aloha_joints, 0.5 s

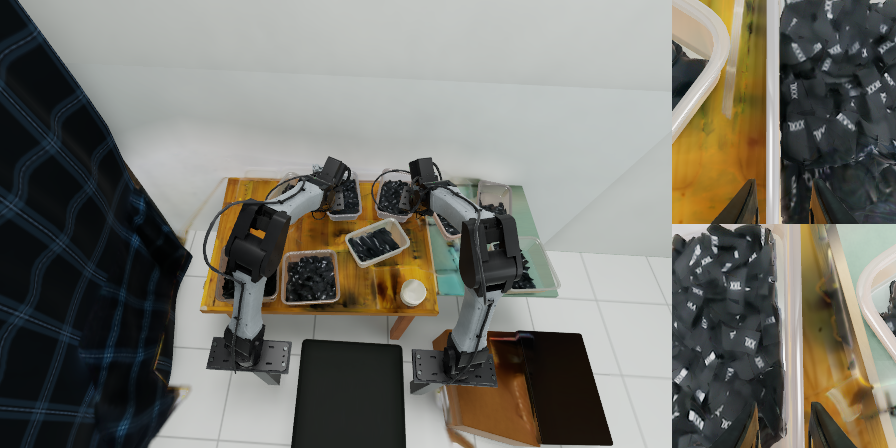R joints 14 113 79 -29 6 25, 462 -172 73, 47 0 -88, -20 -97 -11, 26. L joints -24 117 84 -30 -9 -30, 455 92 67, 48 -4 -88, 11 -99 10, 27. Camera -163 42 969, 52 2 -86, 6 -100 1
[-0.417, 2.035, 1.459, -0.516, -0.161, -0.517, 0.27, 0.239, 1.964, 1.384, -0.508, 0.111, 0.438, 0.27]

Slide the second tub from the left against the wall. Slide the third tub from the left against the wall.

[-0.409, 2.066, 1.423, -0.453, -0.161, -0.516, 0.27, 0.229, 1.992, 1.341, -0.438, 0.099, 0.415, 0.26]
